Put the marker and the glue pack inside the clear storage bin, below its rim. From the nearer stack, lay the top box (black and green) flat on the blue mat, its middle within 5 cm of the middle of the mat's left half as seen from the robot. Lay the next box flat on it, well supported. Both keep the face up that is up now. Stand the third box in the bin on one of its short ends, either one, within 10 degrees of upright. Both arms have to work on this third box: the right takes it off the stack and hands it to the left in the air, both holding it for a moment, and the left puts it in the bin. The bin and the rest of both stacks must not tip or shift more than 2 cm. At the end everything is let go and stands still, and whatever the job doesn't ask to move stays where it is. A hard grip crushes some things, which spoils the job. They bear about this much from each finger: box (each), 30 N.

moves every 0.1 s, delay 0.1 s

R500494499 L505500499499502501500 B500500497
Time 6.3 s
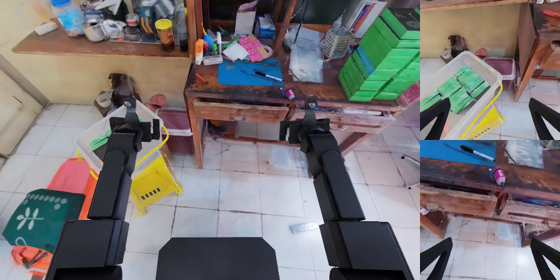C558 R573632348509555583599488497099e578606231 L437630351492553584599512502099e432606233

R500489498499498500500 L509500497498504502500
R500471496499496501500 L521500494497510507492
R501457494499494502500 L530498492496515510492
R508436493501493501500 L541498488494521512487
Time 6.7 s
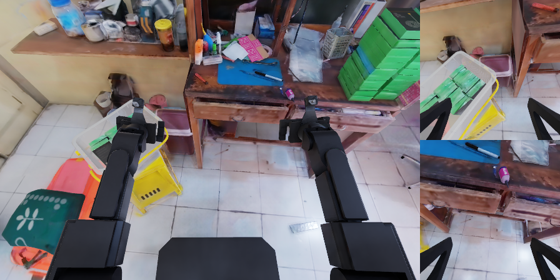C558 R571627347504560580600491501099e579606231 L444630350497557582598518492094e431606233

R510426491500492501500 L546499485492524515491
R507419491501491501500 L552498484492526517486
R505414493502491500500 L554496486493527516490
R505416494502492500500 L555492489494527516485
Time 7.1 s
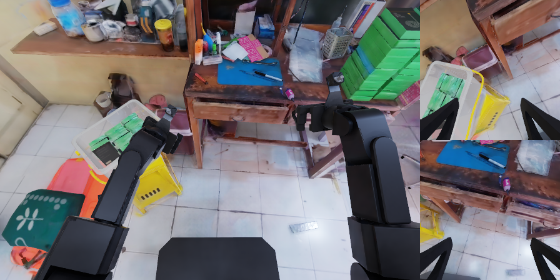C558 R572605340492567574599497514099e587603233 L464633341511569571583534455075e427604237

R505422494502492500500 L553489493494527516491
R505435494502493500500 L555491491493527515486
R505443495502494500500e539472522 L554493491493526515491
R503456495501495500500e541471516 L554495490493525514486
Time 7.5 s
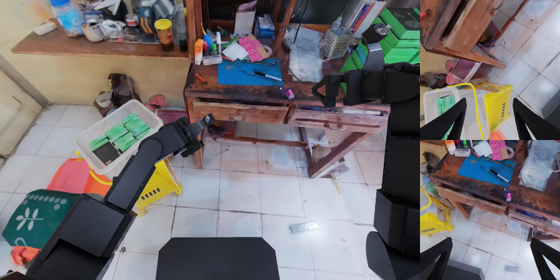C558 R572579337481568571597502524099e596597244 L484632336516581556549543424056e427601249

R504465495501495496500 L556496490493524512492
R498477497501496499500 L548499491493520511490
R496484498501497499500e523481504 L540500493494517510494
R498492498500497498500e527479499 L531500494495514507493
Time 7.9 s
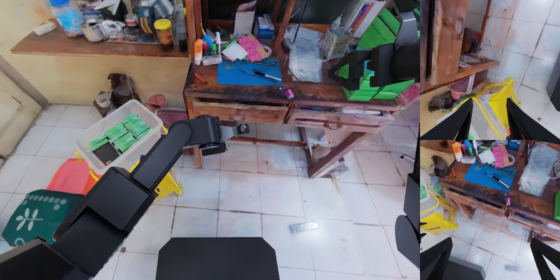C558 R573567336478568570596503528099e606589248 L504631331516589543513541410041e435598263

R502495498501498496500 L525500496495511506500
R498497499 L516501498497507504500
R496498499e519483497 L513500500498504502500
R496499500e519483497 L505500500
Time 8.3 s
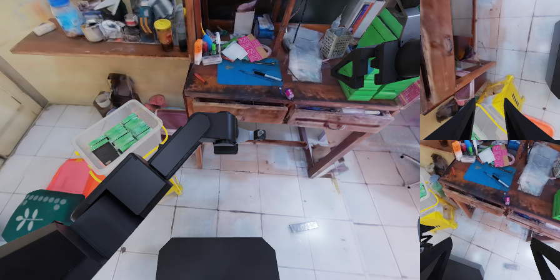C558 R574566336478568570596503528099e613584248 L512631329514592536497537407036e441596270

R502499497500498496500 L504500501
R499496501 L503499501
R498498501 L503498501
R498499501 L503498501
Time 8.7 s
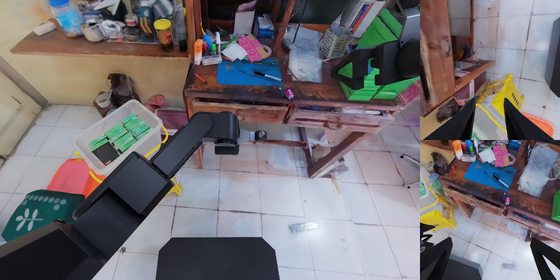C558 R574566335479569569596500529099e616581248 L512631328513593535496536407036e442595270

R498500500 L503498501
L503498501
L502499500
hold
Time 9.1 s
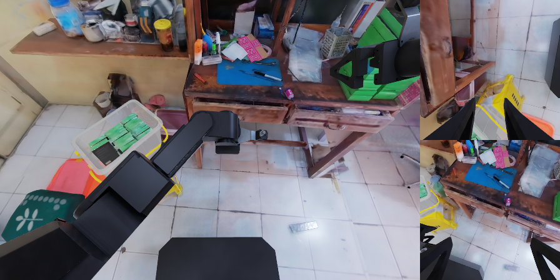C558 R574566335478568570596501529099e616581248 L513631329514593535496536407036e442595271

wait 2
B505500497
B510500494
B515501492
B518501491
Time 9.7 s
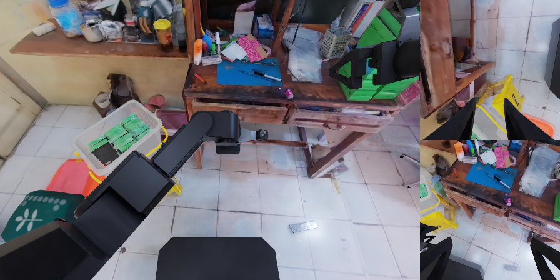C558 R574566336478568569596501529099e617581248 L514631329514593535496536407036e443595271

B520501490
B520502490
B520502490
B520502490
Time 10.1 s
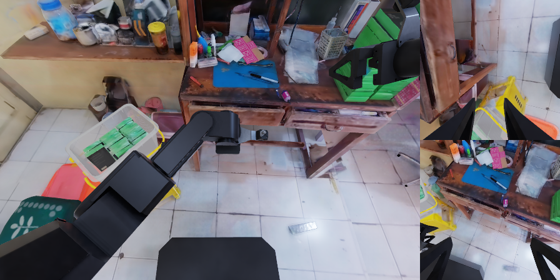C558 R574565336478568569596501530099e617580249 L514630329514593535496536407036e443595271

B521503490
B521503489
B521503489
B521503489
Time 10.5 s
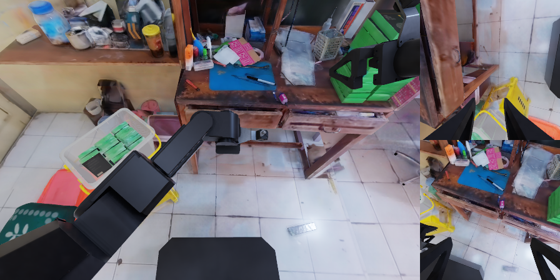C559 R575564336477569569595501531099e619579249 L515629328514593535497536407036e445594270

B520502490
B520502490
B520502490
B520502490
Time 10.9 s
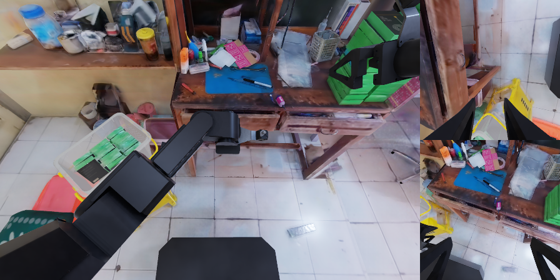C558 R573567336478569569596501529099e616582249 L513632329514593535496536407036e442596271

B520502490
B520503490
B520503490
B520503490
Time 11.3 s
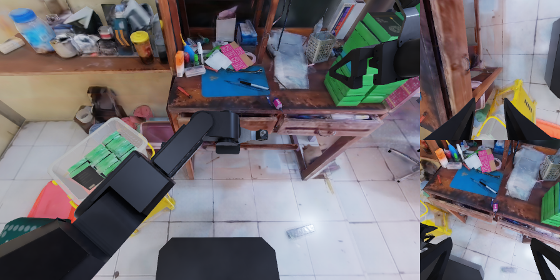C557 R574565335477568569595501531099e619580248 L515630327514593535497536407036e445595269

B521502489
B521502489
B521502489
B521502490
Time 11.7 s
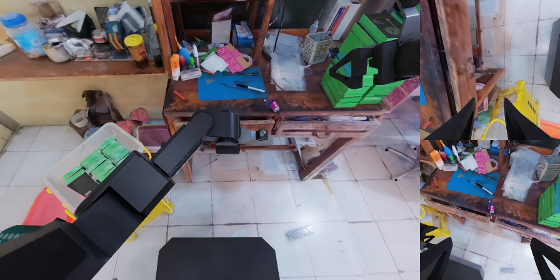C558 R576566336479568570596501528099e618581248 L516631330515593535495536407036e444596273

B520502490
B520502490
B520502490
B520501490
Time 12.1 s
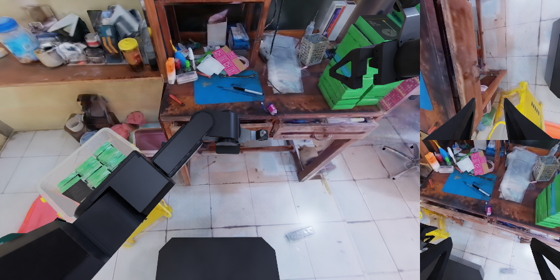C558 R576562336478569569595501530099e620577249 L516627329514593535497536407036e446592270

B520501489
B521501490
B521501490
B521501490
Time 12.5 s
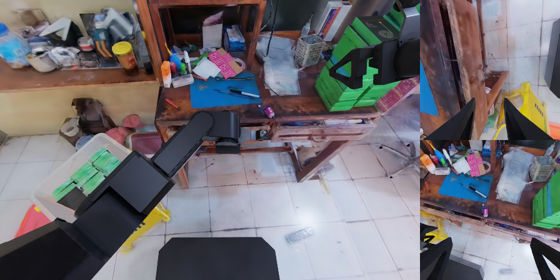C558 R574567338477569569595501531099e619582251 L514632330514593535498536407036e445596271

B521500489
B520500489
B520500489
B520500490
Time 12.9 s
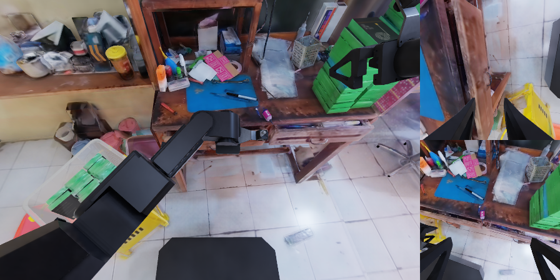C558 R574565340478568569595501530099e617580253 L514631333514593535496536407036e443595275

B521501490
B521501490
B521501490
B521500490
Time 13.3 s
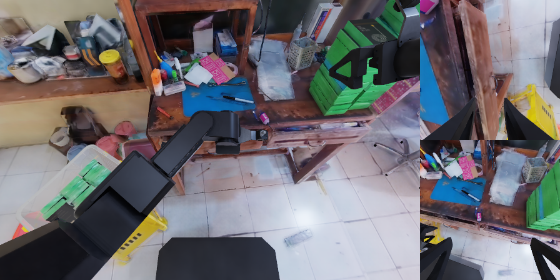C558 R573567336478568569596501529099e616582248 L513632329514593535496536407036e442597271

B521500490
B520500490
B520500489
B520501489
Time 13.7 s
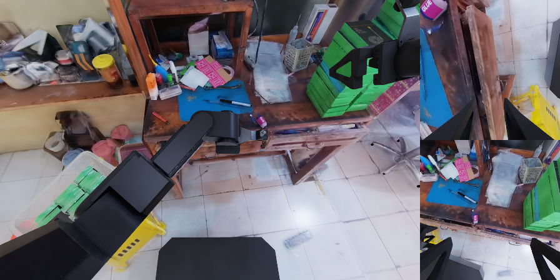C560 R580568337477568569595501530099e624583250 L520633329514593535497536407036e449598271

B521501490
B521501490
B521501490
B521500490
